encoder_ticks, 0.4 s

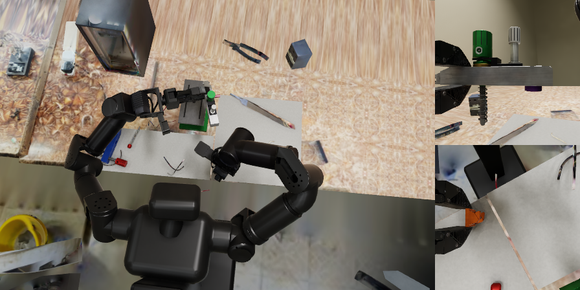R joints 34 -144 -46 -135 -136 52 -16, 260 -132 40, 1 4 -100, 89 -45 -1, 28. L joints -52 39 -37 -101 -21 -29 -32, 520 -38 264, 37 -93 -9, 4 11 -99, 26. Camera -20 -146 1445, 28 3 -96, 13 -99 0
2439,405,1526,514,505,2644,1863,28,1451,2489,1626,903,1806,1715,1686,26

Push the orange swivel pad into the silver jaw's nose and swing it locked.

2393,413,1506,529,480,2685,1891,0,1451,2489,1626,904,1806,1715,1686,0
